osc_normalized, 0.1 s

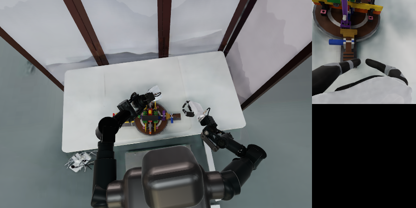R 435 -165 103, 18 71 -68, 98 -9 17, 8, tips -28 136 181, -34 162 188, -34 130 137, -57 133 135, -75 133 133. L 511 16 108, -1 26 -96, 33 -91 -25, 9, tips 45 134 179, 52 160 187, 48 129 136, 70 130 131, 89 132 128. Camera 40 19 1244, 36 -2 -93, -8 -100 -2

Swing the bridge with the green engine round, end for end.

[-0.009, 0.003, -0.011, 0.003, 0.003, 0.002, 0.86, 0.000, 0.000, 0.000, 0.000, 0.000, 0.000, 0.000, 0.000, 0.000, 0.000, 0.000, 0.000, 0.000, 0.000, 0.000, -0.002, 0.029, 0.002, -0.002, -0.002, 0.040, 0.85, 0.000, 0.000, 0.000, 0.000, 0.000, 0.000, 0.000, 0.000, 0.000, 0.000, 0.000, 0.000, 0.000, 0.000, 0.000]
